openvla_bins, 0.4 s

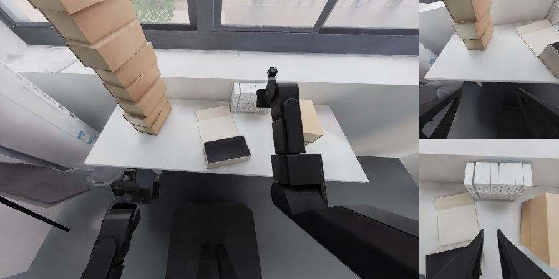R 228 -163 574, 1 -11 99, 100 -1 -1, 24. L -250 144 498, -10 -43 90, 99 6 14, 99. Base. Camera 650, 0 -50 -86

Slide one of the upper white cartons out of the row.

128 128 128 128 128 128 64 128 128 128 128 128 128 252 144 133 127
